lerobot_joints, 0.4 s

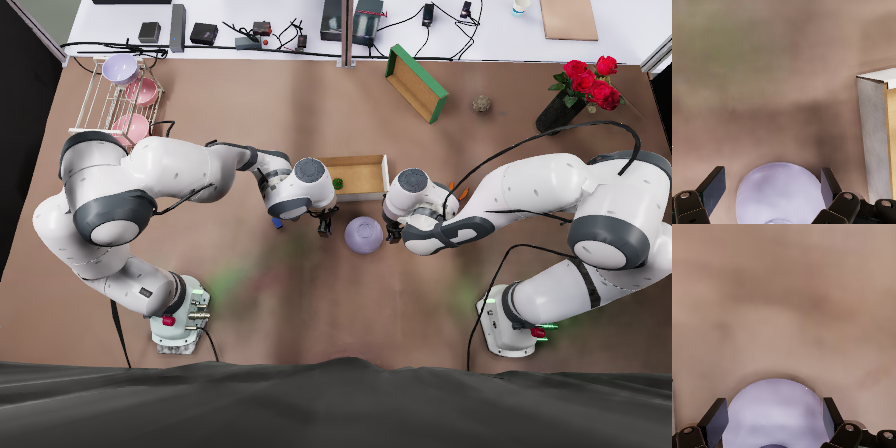R joints 19 8 36 -148 -7 156 142, 238 -140 78, -1 6 -100, -99 -17 0, 80. L joints -27 14 -36 -135 9 151 -151, 244 47 106, -1 -12 -99, 99 -12 1, 80. Camera -147 4 1219, 32 2 -95, 3 -100 -1
{"right_j1.pos": 19.3, "right_j2.pos": 7.7, "right_j3.pos": 36.4, "right_j4.pos": -148.1, "right_j5.pos": -6.9, "right_j6.pos": 156.4, "right_j7.pos": 142.1, "right_grip.pos": 91, "left_j1.pos": -26.5, "left_j2.pos": 13.5, "left_j3.pos": -35.8, "left_j4.pos": -134.8, "left_j5.pos": 8.6, "left_j6.pos": 151.1, "left_j7.pos": -150.8, "left_grip.pos": 91}

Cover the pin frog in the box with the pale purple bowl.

{"right_j1.pos": 20.4, "right_j2.pos": 8.8, "right_j3.pos": 34.1, "right_j4.pos": -152.2, "right_j5.pos": -9.2, "right_j6.pos": 163.9, "right_j7.pos": 148.8, "right_grip.pos": 91, "left_j1.pos": -36.4, "left_j2.pos": 20.8, "left_j3.pos": -26.6, "left_j4.pos": -130.9, "left_j5.pos": 11.3, "left_j6.pos": 154.4, "left_j7.pos": -154.2, "left_grip.pos": 91}
